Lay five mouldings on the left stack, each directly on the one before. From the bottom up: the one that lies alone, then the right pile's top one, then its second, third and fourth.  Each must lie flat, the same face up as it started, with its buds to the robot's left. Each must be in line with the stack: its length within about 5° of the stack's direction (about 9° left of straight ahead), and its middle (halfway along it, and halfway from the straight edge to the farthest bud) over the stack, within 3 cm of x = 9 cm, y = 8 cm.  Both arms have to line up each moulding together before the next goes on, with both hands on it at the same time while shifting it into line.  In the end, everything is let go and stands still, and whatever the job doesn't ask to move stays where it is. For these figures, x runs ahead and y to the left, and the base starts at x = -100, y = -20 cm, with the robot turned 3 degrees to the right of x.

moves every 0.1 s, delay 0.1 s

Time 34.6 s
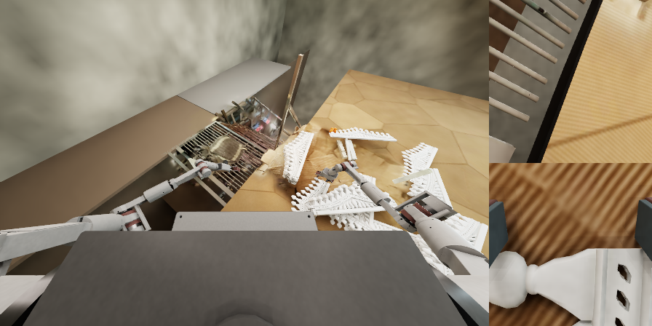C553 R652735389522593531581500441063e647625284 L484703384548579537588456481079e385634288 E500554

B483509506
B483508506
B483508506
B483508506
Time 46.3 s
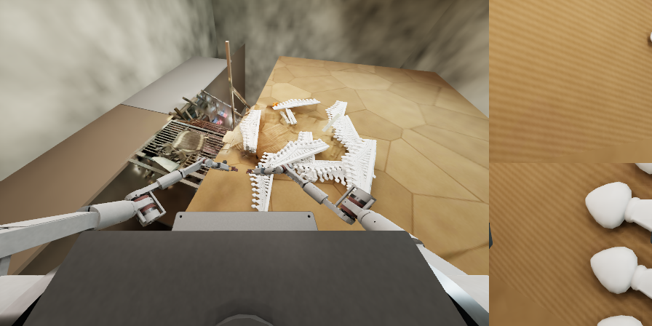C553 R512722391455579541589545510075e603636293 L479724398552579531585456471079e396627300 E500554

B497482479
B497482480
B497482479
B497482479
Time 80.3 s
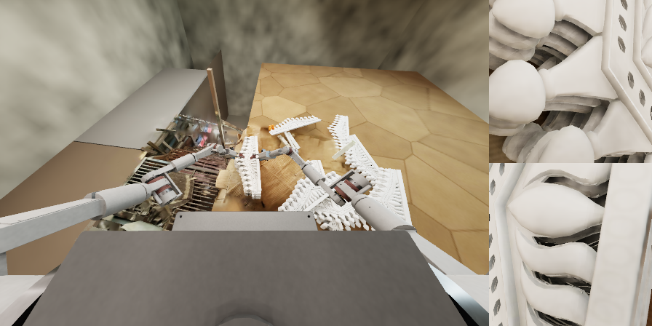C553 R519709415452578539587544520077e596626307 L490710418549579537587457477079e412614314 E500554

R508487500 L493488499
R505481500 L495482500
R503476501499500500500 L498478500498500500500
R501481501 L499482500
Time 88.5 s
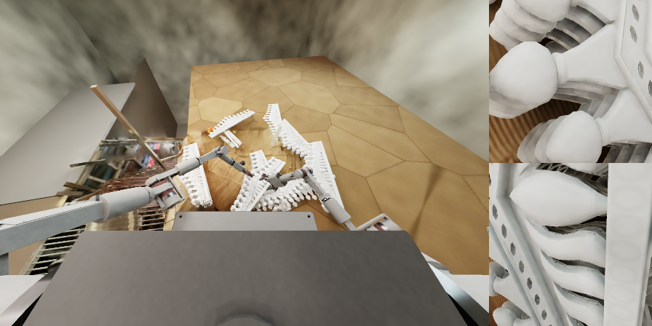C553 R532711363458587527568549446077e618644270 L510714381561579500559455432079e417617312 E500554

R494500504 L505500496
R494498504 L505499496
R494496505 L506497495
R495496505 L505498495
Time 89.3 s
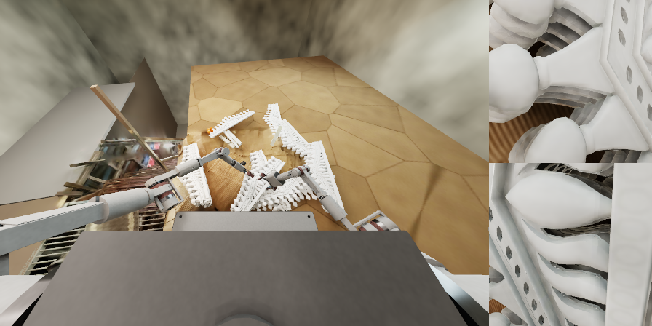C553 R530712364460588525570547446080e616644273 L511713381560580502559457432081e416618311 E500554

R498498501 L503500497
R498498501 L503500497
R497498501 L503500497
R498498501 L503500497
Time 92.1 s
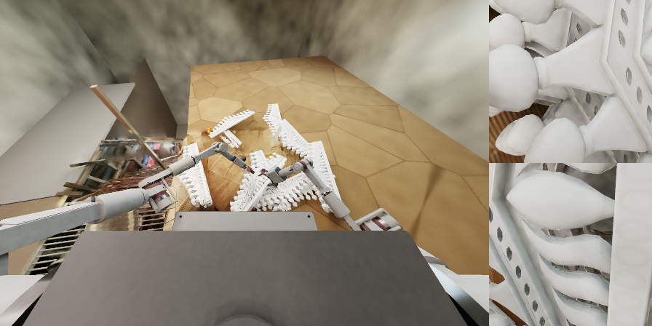C553 R530700364460588526569547445082e617642275 L511701381560580502559457432082e410618311 E500554

R498498502 L503500497
R498498502 L502500497
R498498502 L503500497
R498498502 L503500498
R498498501 L503500497
R498498501 L503499497
R498498502 L502500497
R498498502 L503500497
R497498502 L503500498
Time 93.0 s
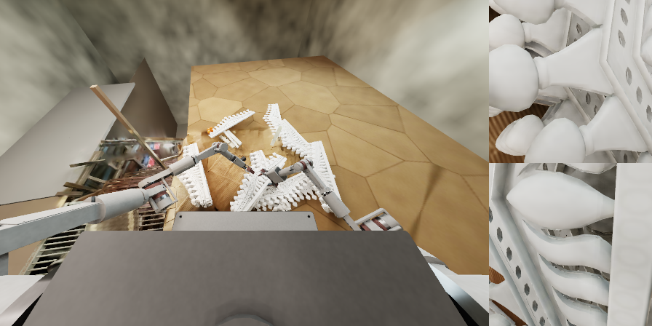C553 R530700364460588525569547446082e617642275 L511701381560580502559457432082e410618310 E500554

R497498502 L502500498 B500505502
R498498501 L503500497 B500509505
R498498501 L503500497 B499514506
R498498502 L503500498 B499518508
R498498502 L503500497 B499519508
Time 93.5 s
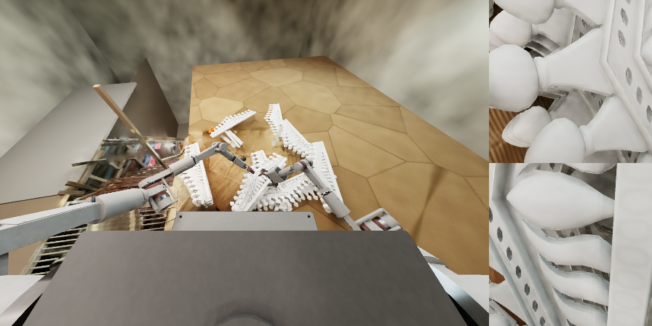C553 R530700364460588526569547445082e617642275 L511701381560580502559457432082e410618311 E500554

R498498501 L503499497 B500519508
R498498502 L503500497 B500519508
R498498502 L503500498 B500519509
R498498502 L502500497 B499519509
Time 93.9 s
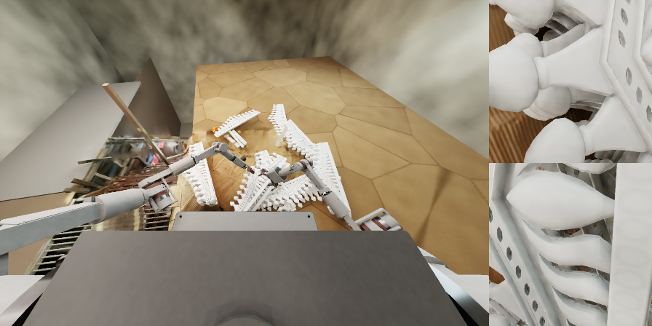C553 R530700364460588526569547445082e617642275 L511701381560580502559457432082e410618311 E500554

R498498501 L503500497 B499519509
R498498501 L503500497 B499519509
R498498502 L502500497 B500519508
R498498502 L502500498 B500519508
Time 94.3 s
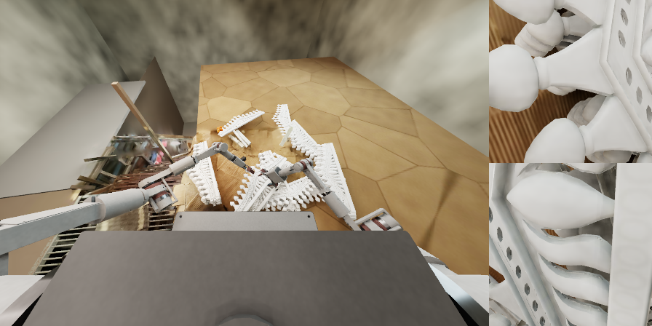C553 R530700364460588526569547445082e617642275 L511701381560580502559457432082e410618311 E500554

R498498502 L503500498 B500519508
R498498502 L503500497 B499519508
R498498502 L503500497 B499519509
R498498501 L503500497 B499519509
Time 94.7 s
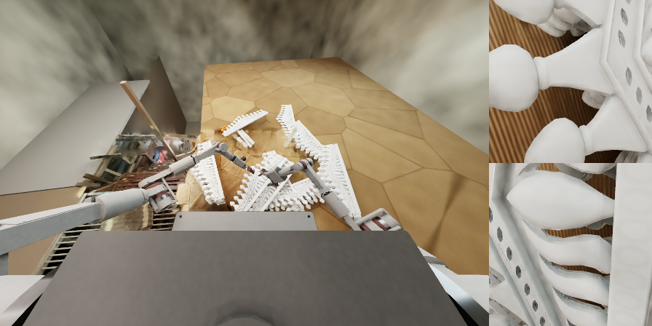C553 R530700364460588526569547445082e617642275 L511701381560580502559457432082e410618311 E500554

R498498501 L502500497 B499519509
R498498502 L502500498 B500519509
R498498502 L503500498 B500519508
R497498501 L503500497 B500519508
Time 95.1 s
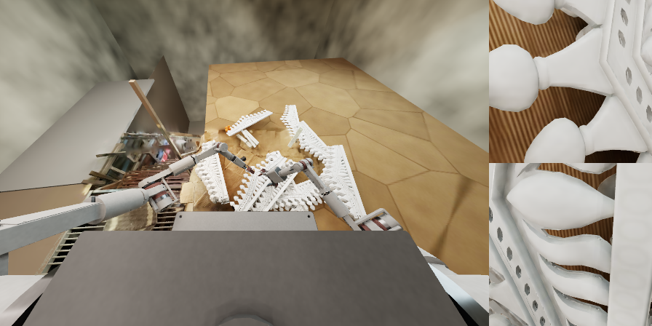C553 R530700364460588526569547446082e617642275 L511701381560580502559457432082e410618311 E500554

R498498502 L503500497 B500519508
R498498502 L503500497 B499519508
R498498502 L503500497 B499519509
R498498502 L503500497 B499519509
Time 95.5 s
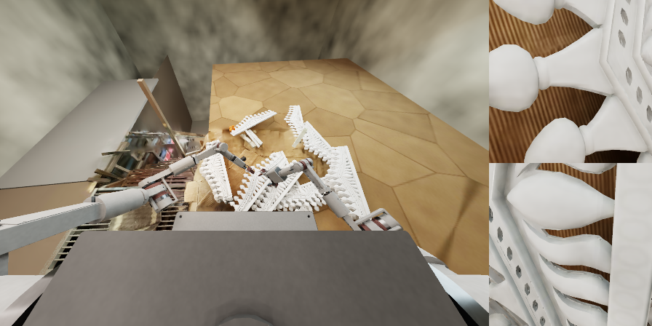C553 R530700364460588526569547446082e617642275 L511701381560580502559457432082e410618311 E500554

R498498501 L503500498 B499519509
R498498501 L503500498 B499519509
R498498502 L503499497 B499519508
R498498502 L502499497 B499519508
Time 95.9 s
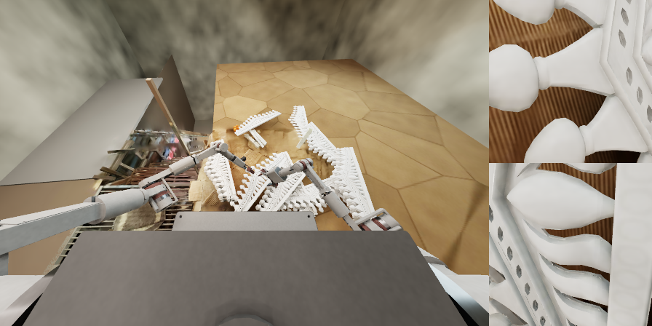C553 R530700364460588526569547445082e617642275 L511701381560580502559457432082e410618311 E500554

R498498502 L503500498 B499519508
R498498502 L503500497 B499519508
R498498501 L503500497 B499519509
R498498501 L503500498 B499519509
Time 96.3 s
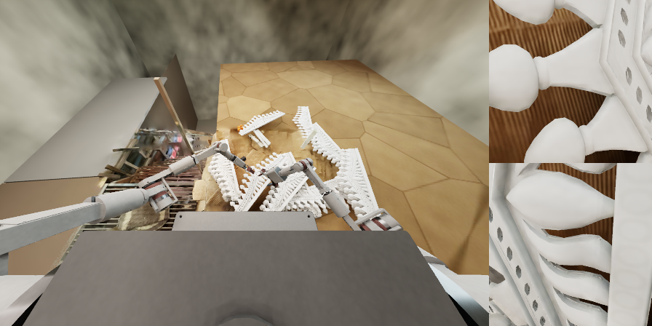C553 R530700364460588526569547446082e617642275 L511701381560580502559457432082e410618311 E500554

R498498502 L502500497 B498519509
R498498502 L502500497 B498519509
R498499502 L503500498 B498519508
R498498502 L503500497 B498519508
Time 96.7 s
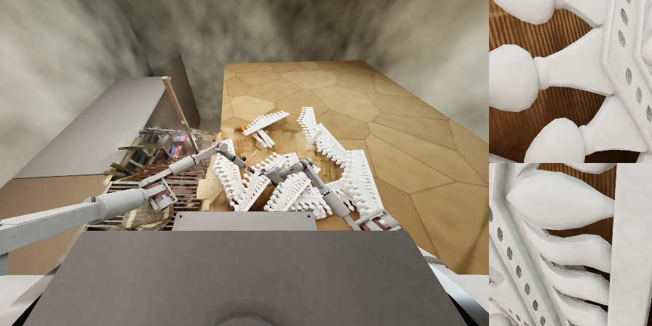C553 R530700364460588525569547446082e617642275 L511701381560580502559457432082e410618311 E500554

R498498501 L503500497 B498519508
R498498502 L503500497 B498519509
R498498502 L502500497 B498519509
R497498501 L502500498 B498519509
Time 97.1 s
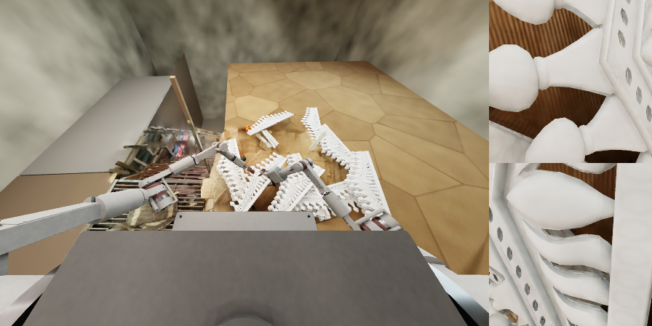C553 R530700364460588526569547446082e617642275 L511701381560580502559457432082e410618311 E500554

R497498501 L503500498 B501518511
R498498502 L503500497 B503517513
R498498502 L503500497 B505515515
R498498502 L503500498 B507515516
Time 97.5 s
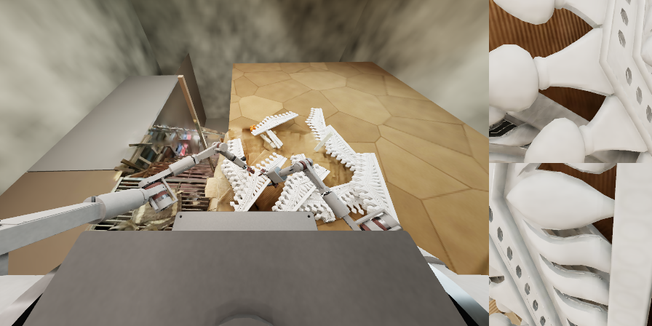C553 R530700364460588526569547445082e617642275 L511701381560580502559457432082e410618311 E500554

R498498502 L503500497 B508514516
R498498501 L503500497 B508515516
R498498501 L502500498 B509515517
R498498502 L503499497 B506511512
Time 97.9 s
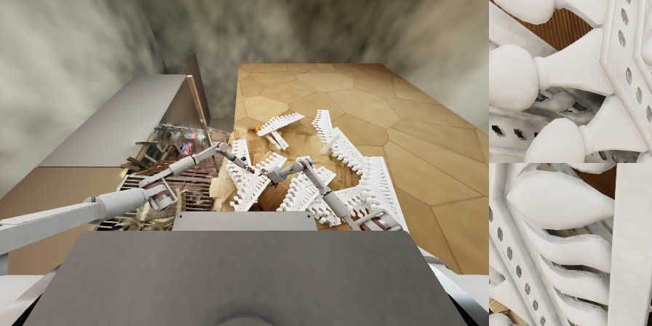C553 R530700364460588526569547445082e617642275 L511701381560580502559457432082e411618311 E500554

R498498502 L503499497 B504507508
R498498502 L503500498
R498498502 L503500498
R498498502 L503500497
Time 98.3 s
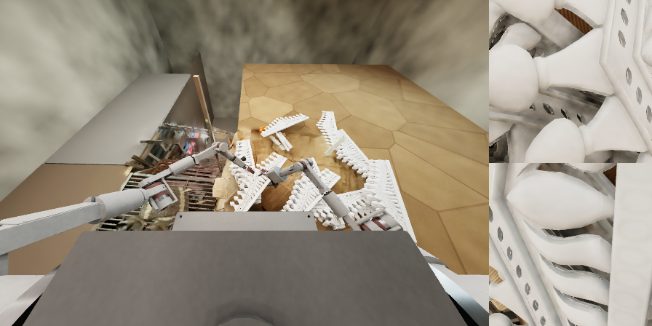C553 R530700364460588526569547445082e617642275 L511701381560580502560457432082e410618311 E500554

R498498502 L502500497
R498498502 L502500497
R498498501 L503500497
R498498501 L503500497
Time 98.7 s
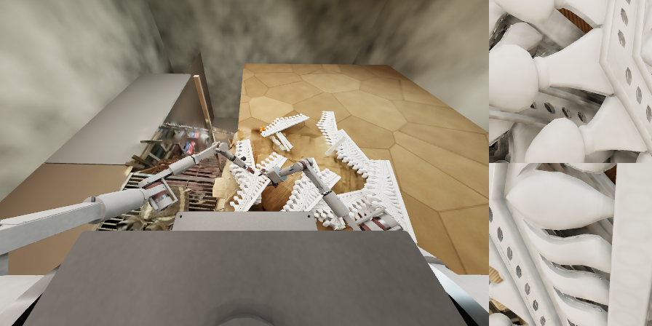C553 R530700364460588525569547446082e617642276 L511701381560580502559457432082e410619310 E500554

R497498503 L502500498
R497498505501498501500 L501500499
R496499510501494501500 L498501503500495499500
R494499515500492500500 L496501507500492499500
R493498518500491500500 L493502507499492500500
R492498520501490501500 L493501509499490500500
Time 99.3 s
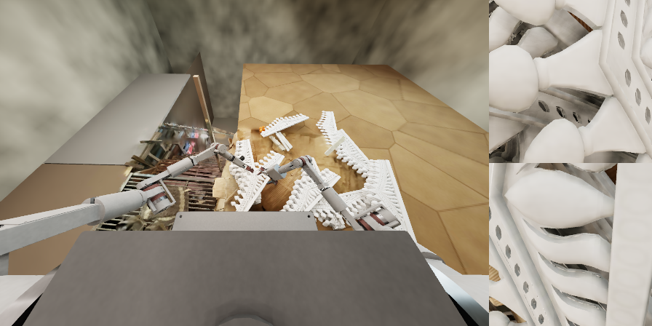C553 R528700369458588520575547453082e615640282 L508701384560580508566457438082e407621309 E500554

R492498521501490501500 L493501509500490500500e495511490
R492498520501490501500 L493502508500491500500e496511489
R492499520501490500500 L494502508499490499500
R492499520501490500500 L494502509499490499500
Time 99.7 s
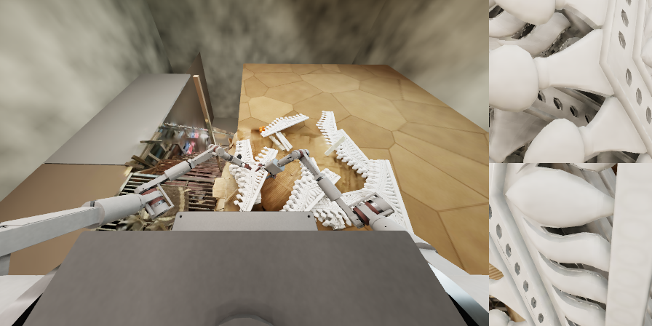C553 R526701377455588514581547466082e611635292 L504701389557580517575457450082e405624305 E500554

R491498520500490501500 L494501509500490499500
R491498520500490501500 L494501509500490499500
R490498520501490500500 L494501509499490500500
R490498520501490500500 L495501509499490500500
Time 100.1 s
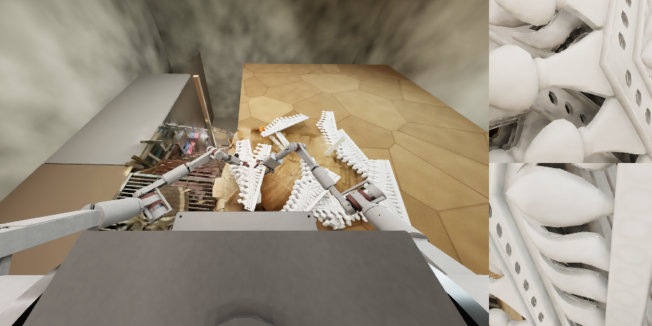C553 R524701385453588507585547479082e604629302 L500702394554580526582457462082e403626303 E500554

R493497512500494501500e488488515 L499500504500495499500e496501499
R493497512500494501500 L498500504500495499500
R491499517501491501500 L495501509500491500500
R492497512501494501500e483486514 L499500504500495499500e498501499
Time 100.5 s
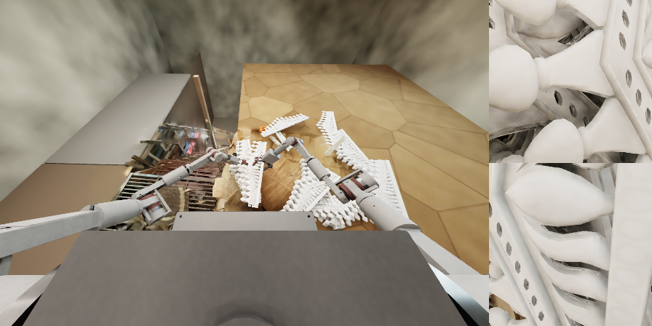C553 R522701391452588501587548489082e596621310 L497703397550580532586457472082e402627301 E500554

R492498511500494500500 L499500504500495499500
R490499516500491500500 L496500510500491500500
R491496512500495501500e477478516 L499500505500495499500e500501500
R491497512500494501500 L499500504500495499500
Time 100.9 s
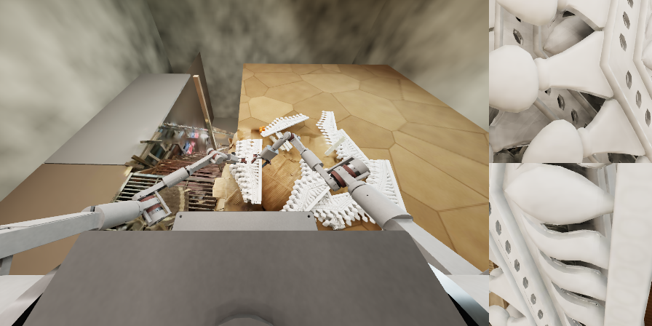C553 R520701396452588497588547496082e585611319 L495703400548580536588457479082e402628301 E500554

R493499508501495501500e474474515 L499500504500495500500e499499501
R490494512501495500500e466466518 L499500505500494500500
R491498512504494501500 L497500508500492499500
R492495508503497500500 L501501504500496499500
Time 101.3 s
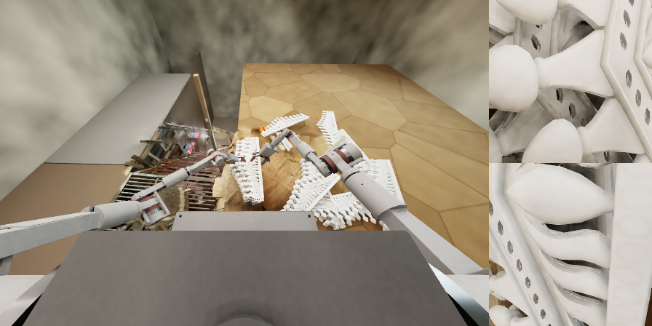C553 R518699402453588496588548505082e575599324 L492701403543580541590457489082e402628300 E500554

R496499500 L503500500
R497499499 L503499500
R497499500 L503499499
R497499500 L504499499
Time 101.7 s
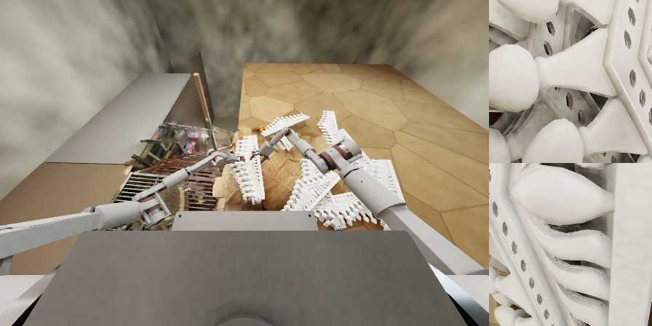C553 R518699401453588496588547506082e573597325 L492702403543580541590457490082e402629300 E500554

R497499500 L503499499
R497499500 L503499500
R497499500 L503499500
R497499500 L504499499
R497499500 L504499499
R497499500 L503499500
R497499500 L503499500
R497499500 L503499499
R497499500 L503499499
R497501499 L503500499
R497502498 L503502498
R498505496 L503505496
R499507495499500501500 L502507494499500499500
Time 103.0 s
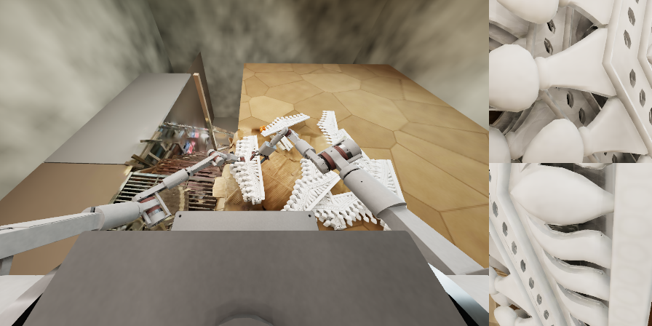C553 R518700401453588496588547507082e573597325 L492703402543580541590457490082e402629300 E500554

R499508495e496496501 L502507494
R498504497e497496501 L502504497e497498503
R497502497498499501500 L501505497498500499500
R499504498 L499505497
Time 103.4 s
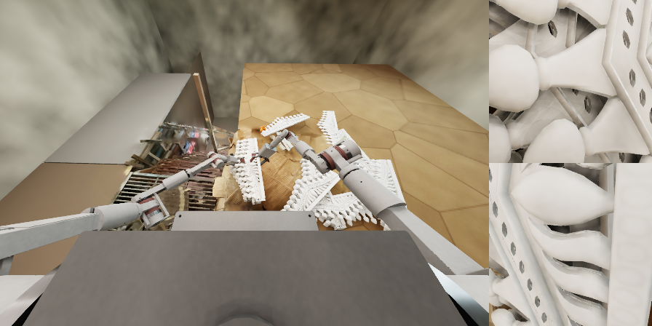C553 R518703399452588494588548505082e573596325 L492706400544581539589456491082e402629299 E500554

R501505500 L499504498
R502504500 L497504499e503505494
R504503500 L496503499e502506494
R507500501 L494500499
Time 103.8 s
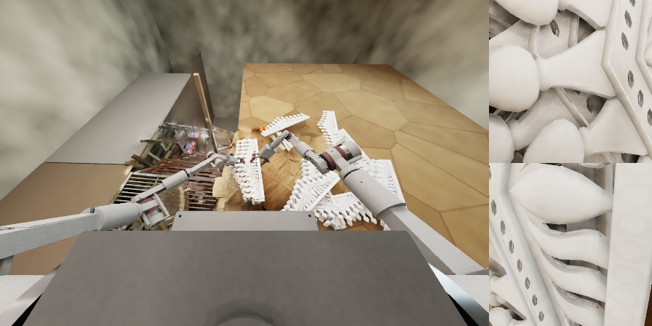C553 R518704399452587494587549506080e574597325 L492706400545580540589455490080e401629299 E500554

R509497502 L491497499
R506495501504500500500 L493495499
R503495500509500500500 L495494499501501500500
R503496496513501501500e555581453 L497492499e494505499
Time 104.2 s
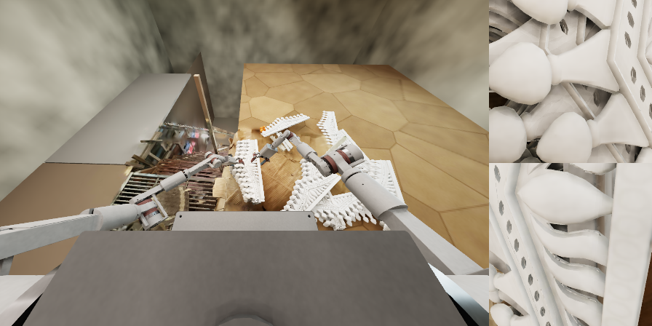C553 R519702400450587499586550509080e581607320 L490706400545580540589455489079e399631298 E500554

R503498494515500501500e544569454 L498495500501501500500e495508500
R504502495514500501500 L499497500
R501498497514501501500 L499495499501502500500
R500498496514501501500 L499495499
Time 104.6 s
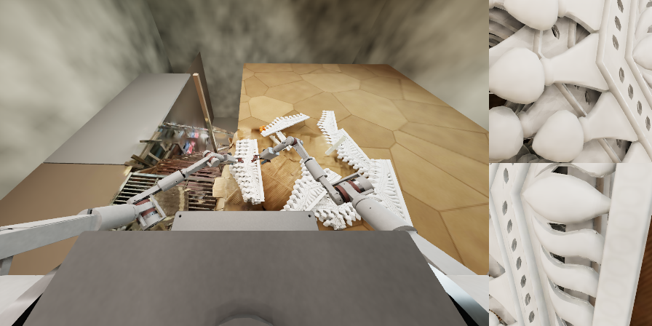C553 R520699399449584519586548519080e596627304 L489701399546579540588455487079e397630297 E500554

R501499496514500501500 L498496500
R501500496510500501500 L500497500501501500500
R501501497506500501500 L500498499
R500500499503500500500
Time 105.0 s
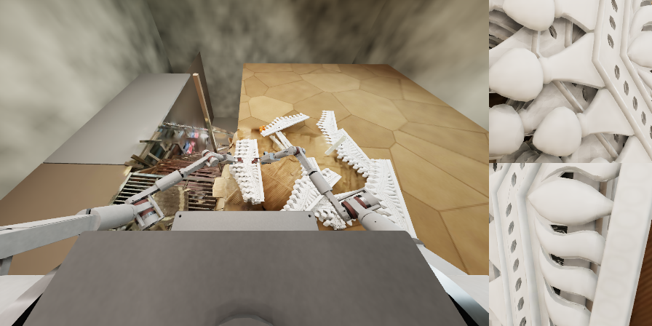C553 R520698397448579532585546526080e602635294 L489700399547579540588455486079e396630297 E500554

R501501499
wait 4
R499503500 L500503500
R498506501 L499507500
R498509502500501500500 L499511500499501501500
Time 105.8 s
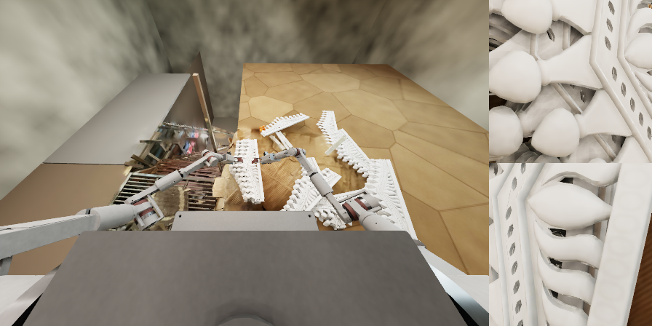C553 R520699398448579533585545527080e602635293 L488700399547578540588455485079e396630297 E500554

R498512502 L499514500
R497510501 L501511500
R497507500 L502507500
R496504499 L504504500
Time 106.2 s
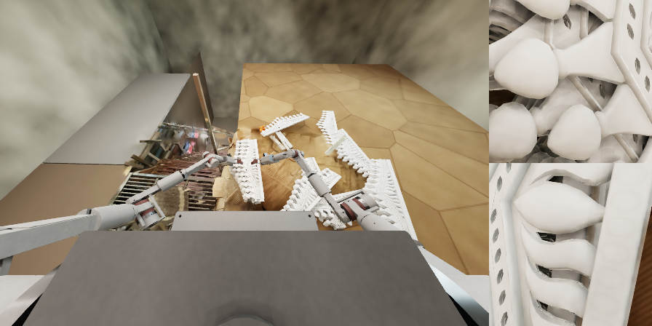C553 R519703399448579534585545526080e600635293 L489705399547579539588455485079e397630298 E500554

R495502499 L505502500
R494500500 L506500500
R494499500 L506499500
R494499500 L505499500
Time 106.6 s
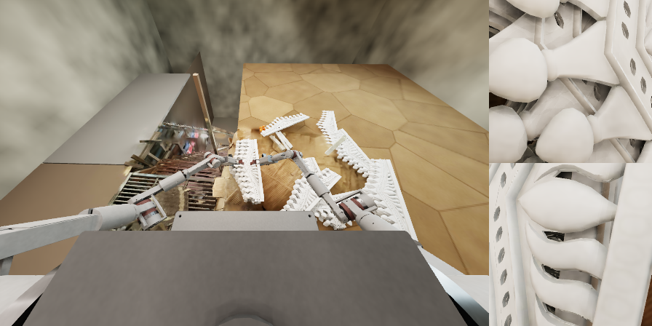C553 R517703398448579533585545526080e599635293 L491706399546580539588456485079e399630298 E500554

R494498501 L504498501
R491499502 L498498502500499500500
R488500504500498500500 L493499503500498500500
R486499505500497500500 L491500503500497499500
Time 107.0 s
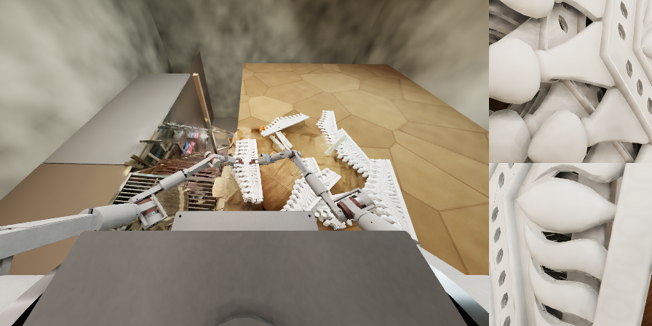C553 R515703399449579533586545526080e596634295 L488705400545580540589457487079e398630298 E500554

R486499506500497500500 L490500503
R486499506500497501500 L490500503500498500500
R487499505500497501500 L490499504500497500500e499504496
R489499504 L493499503
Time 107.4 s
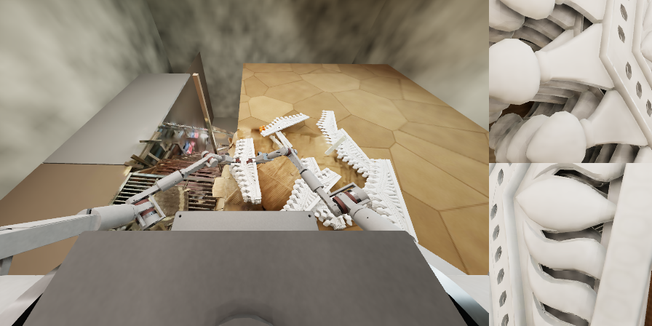C553 R510703401447579530584545530080e592631299 L483705402543580542590457490079e396630297 E500554

R491499504500498500500 L495500502500498499500
R496500503 L496500501
R501500501 L497501499
R506500500 L495500499
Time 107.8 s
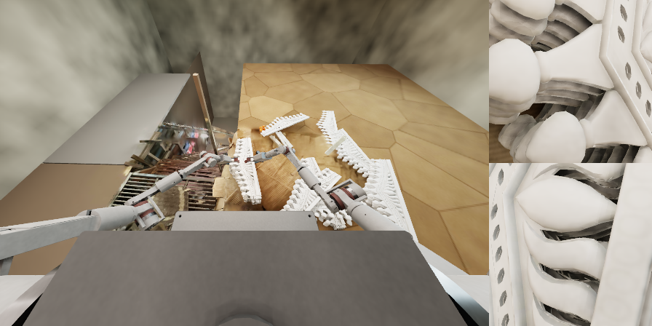C553 R508703403446579529584545531080e590630301 L481705402543580542589456492079e395631296 E500554

R508499501 L493499499
R508493501 L492493499
R508488501 L492488499
R505482501 L495482500
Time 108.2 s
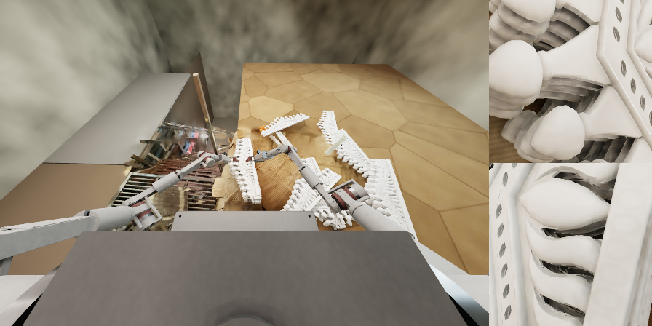C553 R510700403446579529583545532080e593630301 L479702401544579542589456491079e393631295 E500554

R502477501 L498477500
R501482501 L500481501
R501488501 L500487501
R501494501 L500495500
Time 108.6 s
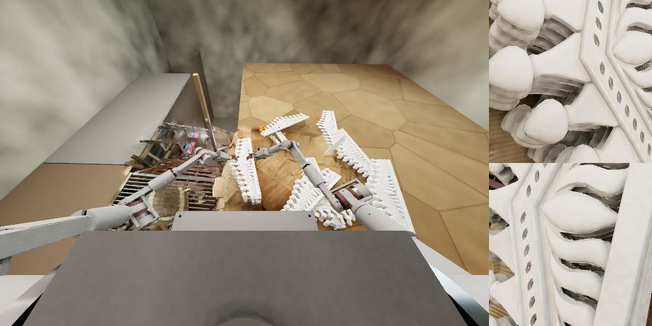C553 R511692402446579529583545532080e595630301 L479694401544579542589456491079e390630296 E500554

hold
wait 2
B499499494
B498497488
B496495483
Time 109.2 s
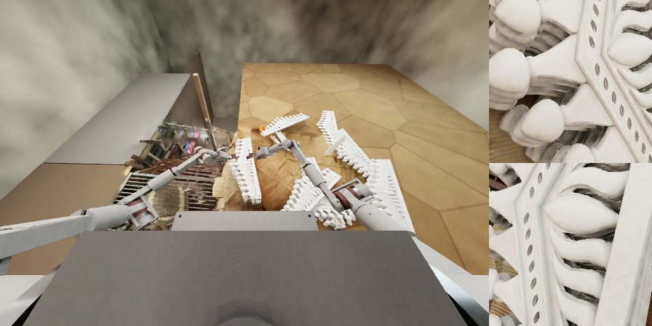C553 R511692403446579529583545532080e596629301 L479694401544579542589456491079e391630296 E500554

B494493481
B493492480
B493491479
B493492479
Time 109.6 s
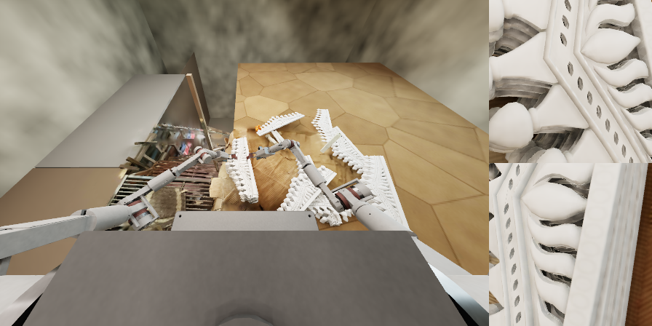C553 R511692403446579529583545532080e595629302 L479694401544579542589456491079e390630296 E500554

B494492479
B494492479
B494492479
B493492479
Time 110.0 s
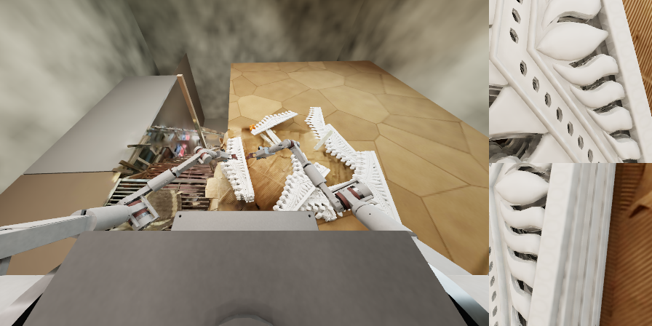C553 R511692403446579529583545532080e595629302 L479694401544579542589456491079e390630296 E500554

B493492479
B493492479
B493492479
B493492479
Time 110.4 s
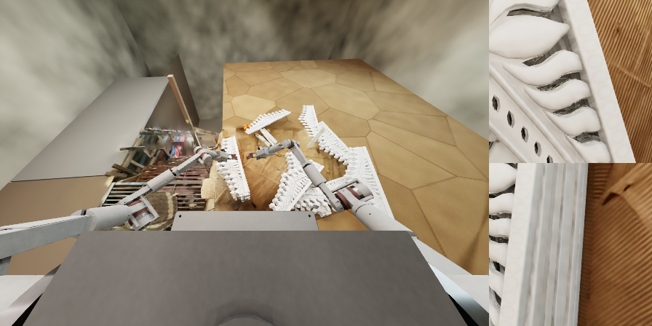C553 R511692403446579529583545532080e595629302 L479694401544579542589456491079e390630296 E500554

B493492479
B499491479
B504490479
B508489479
